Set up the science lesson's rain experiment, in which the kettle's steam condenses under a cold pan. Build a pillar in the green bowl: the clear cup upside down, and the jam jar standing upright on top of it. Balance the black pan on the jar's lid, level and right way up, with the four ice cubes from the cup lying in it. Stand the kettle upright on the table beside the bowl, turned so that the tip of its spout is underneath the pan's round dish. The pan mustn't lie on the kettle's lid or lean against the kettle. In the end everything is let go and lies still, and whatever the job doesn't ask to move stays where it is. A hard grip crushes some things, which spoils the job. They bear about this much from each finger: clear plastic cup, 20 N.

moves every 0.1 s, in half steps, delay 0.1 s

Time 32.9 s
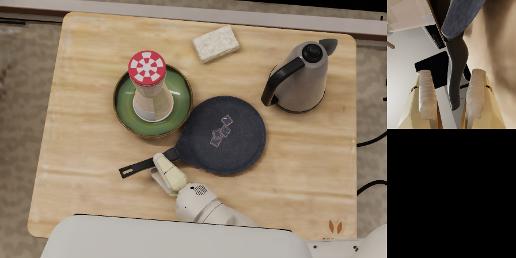C573 R477819328432509573481594471050e594741265

R465508528
R472504523
R485502512
R494498503
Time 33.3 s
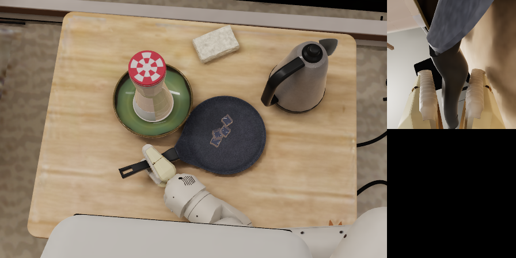C573 R471821333432508573481594471049e591746272

hold
hold
R500498500500500500460
R500498500500500500460
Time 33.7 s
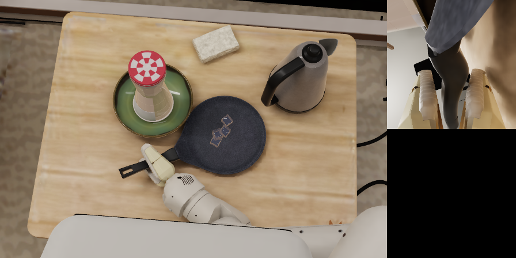C573 R471821333432508573481594471042e591746273

R500498500500500500466
R500496500500500500468
R500482500500500500468
R498470500500500500468
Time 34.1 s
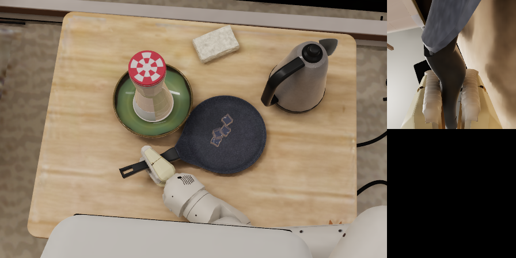C573 R471821333432509573480594470033e591745272

R500450502
R500438504
R500446504
R498456504
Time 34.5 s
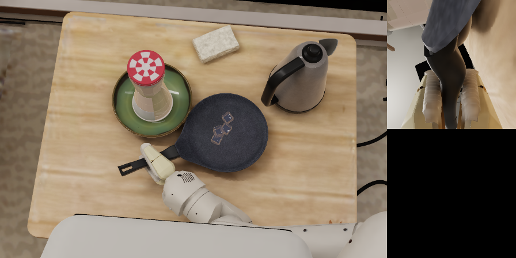C573 R471812333432509573480593470033e591738270

R500476502
R502490504
R500496502
R500496502
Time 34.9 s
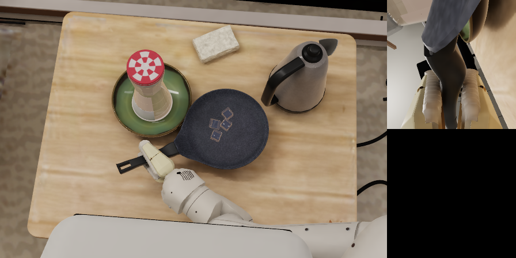C573 R471809333432509573481594470033e591735269

R500496502
R500496502
R500496502
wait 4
R494488501502504500490
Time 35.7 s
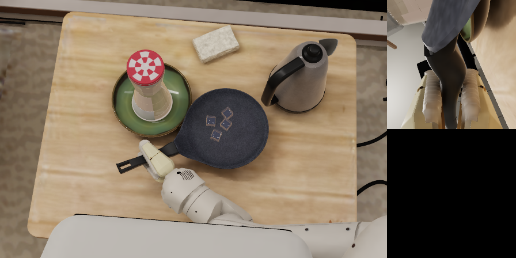C573 R471808333432509573481594471033e591734269

R488476499502508500490
R469460493500514500490
R457450494500520500490
R445438490500522502490
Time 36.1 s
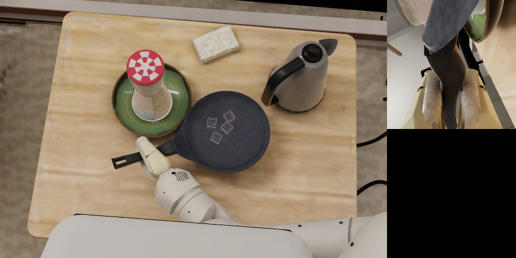C573 R469802334441509580478594474033e588733272

R443434490500526502490
R439424492500520502490
R439416496498514502490
R450406507500510502490
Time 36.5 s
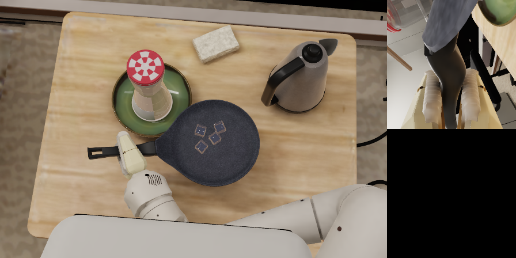C573 R460788335457509590473594478033e579735283

R455402513502506502490
R464402522
R466402526502498500490
R469406535502490500490
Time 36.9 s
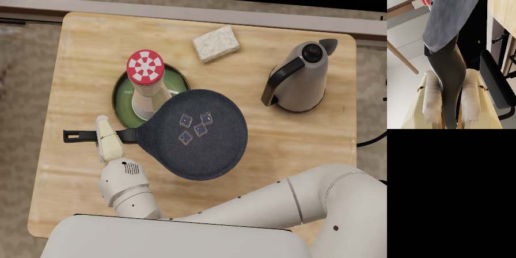C573 R451769338461509592471594479033e572726286

R472414545502484500490
R479436554502480498490
R480454558500474498490
R486478560500472498490
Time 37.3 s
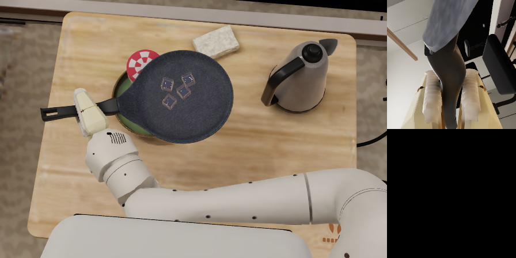C573 R443753347447508584475594475032e574712277

R488492560502472500490
R489516549500476500490
R490530539498482500490
R490534521498490500490
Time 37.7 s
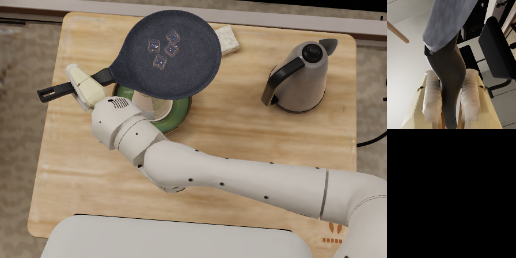C573 R440752357431508572480594471032e576712275

R495532511500496500490
R496520500
R498508500
hold
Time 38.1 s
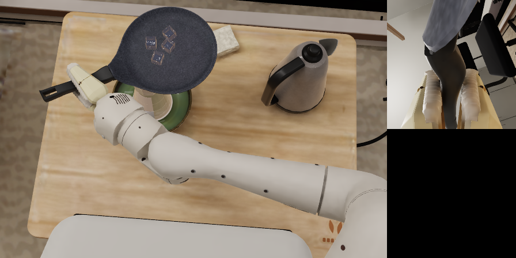C573 R439756358429508570481594470032e577716278

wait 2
R498506500
R500512500
R502514500
R502512498
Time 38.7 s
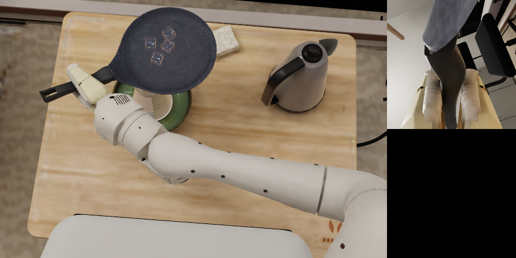C573 R439758359429508570481594471032e577717278

R502512498
R502514498
R502514498
R502514496
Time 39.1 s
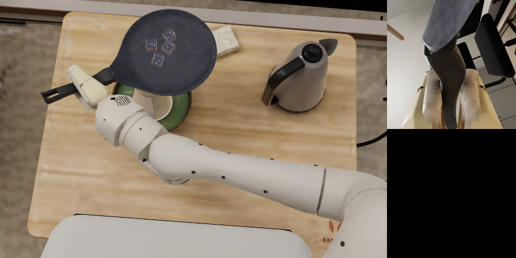C573 R439759359429507570481594471032e577719279

R502516496
R502516496
R502514496
R504512496
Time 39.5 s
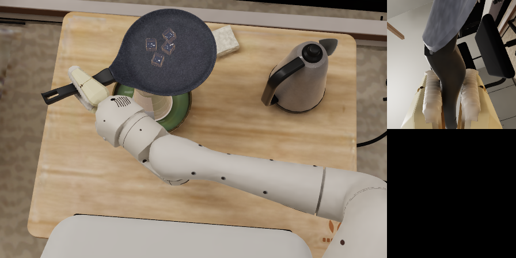C573 R439760359429507570481594472032e577720279

R504512496
R502512496
R504512498
R500500500500500500490
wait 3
R500498500500500500533
R500498500500500500533
R500498500500500500527
R498496500500500500508
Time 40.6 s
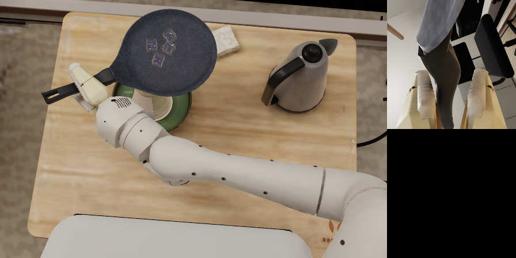C573 R439761358429507570481594471060e578720279

R513494489
R526494475
R557494464
R576492454498500498500
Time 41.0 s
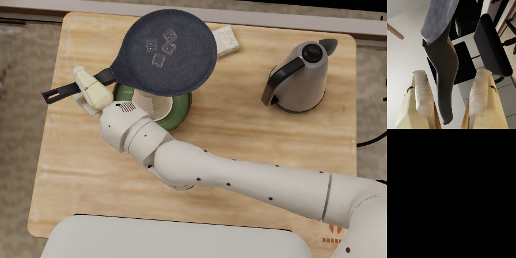C573 R443760354428507569482594471064e580718273

R600494460493500495500
R611494467493498493500
R629502485489500489500
R639506500485500487500
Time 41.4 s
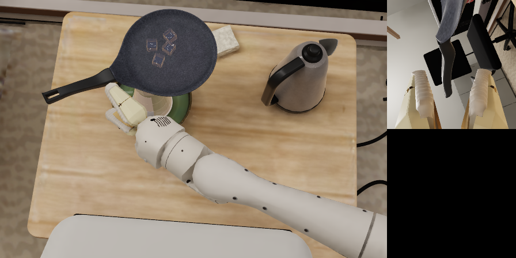C573 R462760345426514566486593465064e587708252

R643504520482498484500
R642510530480496482500
R637510540478496480500
R629514545476494480500
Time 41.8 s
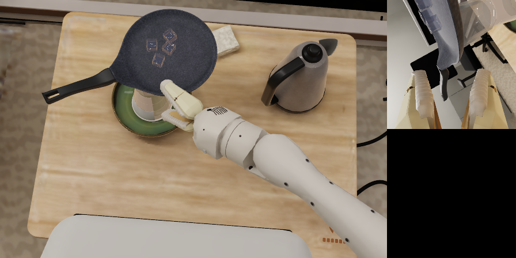C573 R490763348426532559498587450064e585693237

R620518554476490478500
R617522561474490477500
R607522564471490473500
R603524564469488469500
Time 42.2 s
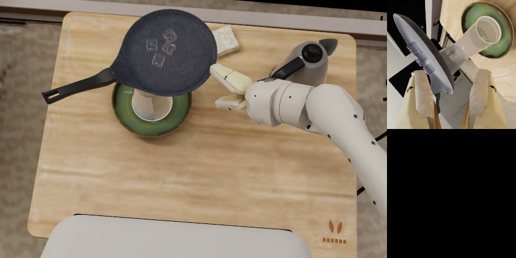C573 R517768357429555545515573433064e579685246

R596518551468488459500
R590514537467490451500
R581500524468492447500
R576496514468492443500
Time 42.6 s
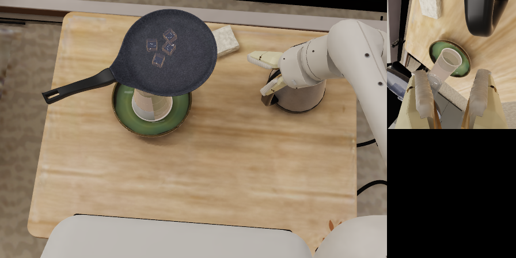C573 R539773364450584521539544419064e570682265

R565492505472490447500
R552490501475492450500
R536490498482496464500
R519492504490496477500
